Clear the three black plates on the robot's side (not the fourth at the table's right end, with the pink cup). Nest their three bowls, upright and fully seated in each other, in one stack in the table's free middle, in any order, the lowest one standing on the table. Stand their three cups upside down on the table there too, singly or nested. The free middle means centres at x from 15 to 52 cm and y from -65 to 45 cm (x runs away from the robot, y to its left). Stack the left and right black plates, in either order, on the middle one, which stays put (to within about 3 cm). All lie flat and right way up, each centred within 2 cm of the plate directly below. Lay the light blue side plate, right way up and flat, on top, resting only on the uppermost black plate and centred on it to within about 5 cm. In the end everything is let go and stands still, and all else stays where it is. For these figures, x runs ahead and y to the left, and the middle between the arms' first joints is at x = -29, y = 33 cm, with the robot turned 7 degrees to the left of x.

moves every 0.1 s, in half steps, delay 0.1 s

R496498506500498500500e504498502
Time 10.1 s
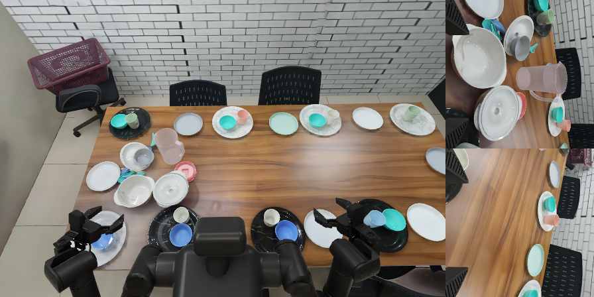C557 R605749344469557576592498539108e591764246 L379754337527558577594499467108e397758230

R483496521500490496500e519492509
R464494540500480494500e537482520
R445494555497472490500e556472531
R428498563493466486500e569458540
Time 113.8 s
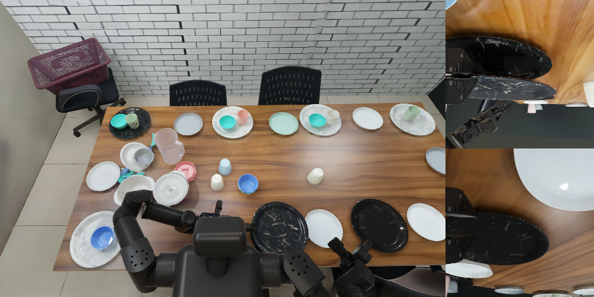C557 R670802312563558551545419536023e602712216 L537798327595530491530405497005e401738330

R511520513 L504514498503502512496
R509522513 L504512496500502508496
R509522513 L504510496500500506496
R509522515 L502512496
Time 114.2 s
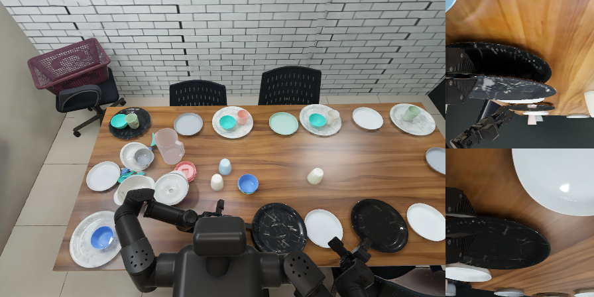C557 R672807314563558551545418536023e604716218 L538800327593536491536407496005e402737332

R509520513 L500510494
R507514512 L500510494
R507508512 L498510496
R507504512 L502504494500502508514
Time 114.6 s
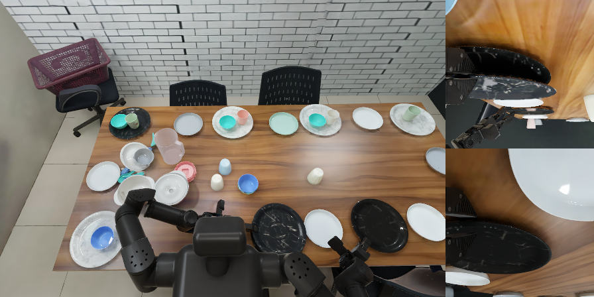C557 R674810316563558551545418536023e606718221 L538802327593537491537407496005e403737332

R505504510 L506502494501502516512
R505504510 L508498496501500518516
R507504510 L504502498501500518509
R507502512 L504504496501502518505
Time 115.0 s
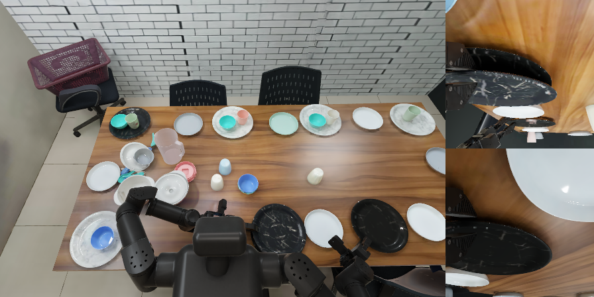C557 R675811317563558552545418536023e607719222 L539803326587549491548413495020e405735334

R509500511 L504504498503500520500
R509498511 L494502498503500510500
R509498511 L484498497
R507500510500500500476 L474506502
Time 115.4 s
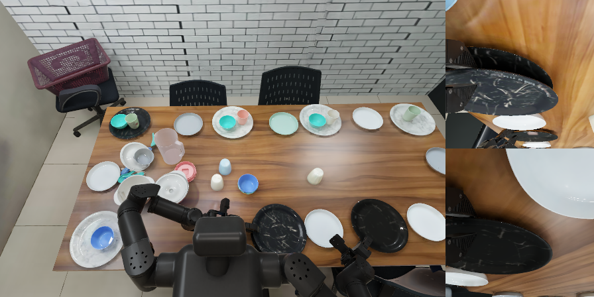C557 R677811318563558552545418536023e608720223 L538803327583555492555417494022e405733335

R502500506500500500476 L474504500
R502496506502500498484 L474504500
R500500504500500500490 L474504500
R498500502500500500490 L482494497
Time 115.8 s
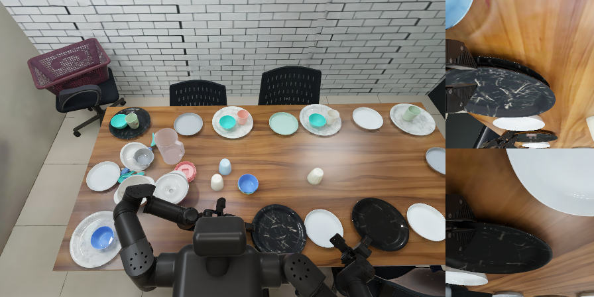C557 R677811319564557552545418536010e608720223 L534803328583555492554416494022e402731334

R498500502500500500490 L492486496
R496494500504500498490 L496480496
R494490498506500494490 L496480498
R490490495506500494491 L496480498
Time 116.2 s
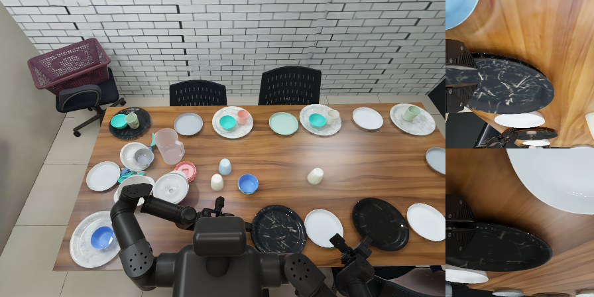C557 R677810319565555553542416534009e607721223 L533798327583555492555416494022e400729334

R490490495506500494491 L496480498
R494488496509500489492 L496480498
R496486498511500487492 L496480498
R496486498511500487493 L498480500
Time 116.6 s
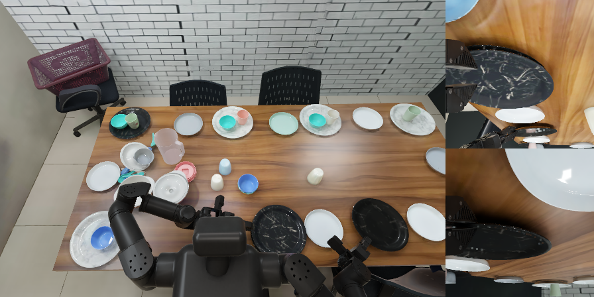C557 R676807318569546556536411529007e605722221 L533793327583555491555416494022e399726334

R498484498513500487494 L498480500
R500484498511502489494 L496480498
R500484498507502490495 L496480498
R502476500507500490495 L496480500
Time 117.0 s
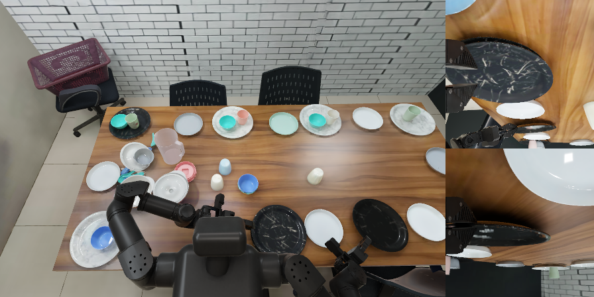C557 R676804317572537558529407523005e603725220 L533788327583555491555416494022e397724334

R500472506509498489496 L496480500
R500472506509500489496 L496480500
R500474504507500492496 L496480500
R500472504507500492496 L496480500
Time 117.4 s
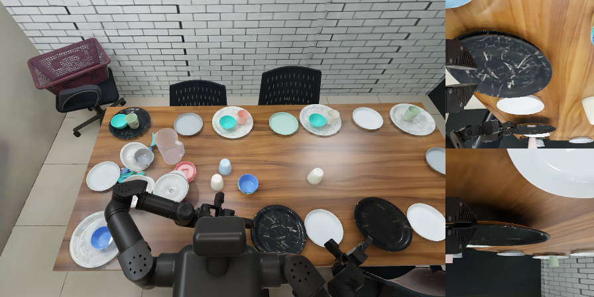C557 R676801317574531560524405519005e601726219 L533783327583555492555416494022e396722334

R500470506507498492496 L496480498
R500480504504500496496 L498490498
R500486504
R502488504 L496506498
